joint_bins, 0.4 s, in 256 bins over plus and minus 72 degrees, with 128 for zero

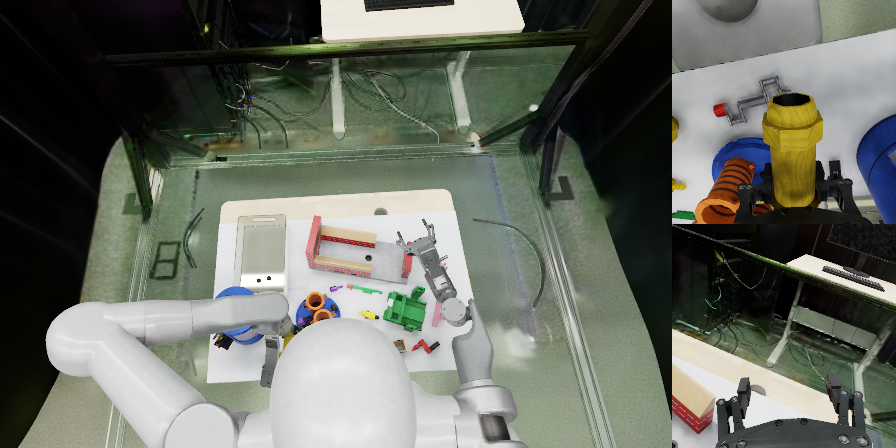R joints -15 18 -1 -98 -1 -6 11, 500 -220 184, 96 27 -10, 29 -90 32, 70. L joints -85 47 121 -122 31 -17 -57, 244 137 99, -2 -8 -100, 15 99 -8, 37. Camera 30 4 1229, 43 -1 -90, -6 -100 -2

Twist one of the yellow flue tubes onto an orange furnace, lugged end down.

108 133 121 126 93 94 110 255 126 116 112 157 95 113 139 0
